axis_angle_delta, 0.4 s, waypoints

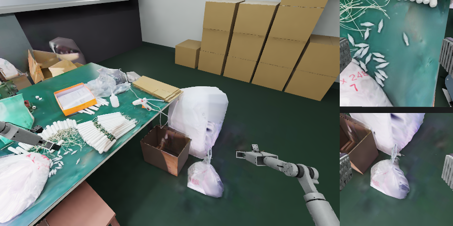R 610 -413 25, 74 4 -67, 3 -100 -2, 81. L 534 531 178, 40 -18 -90, -40 -92 0, 81. Base. Camera 57 1 755, 77 0 -63, 0 -100 0

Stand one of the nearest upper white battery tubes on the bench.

right position: 0.0 0.0 0.0
left position: 0.0 0.0 0.0; rotation: -0.27 -0.87 -0.41 0.1
base: 2.0 0.0 -2.1
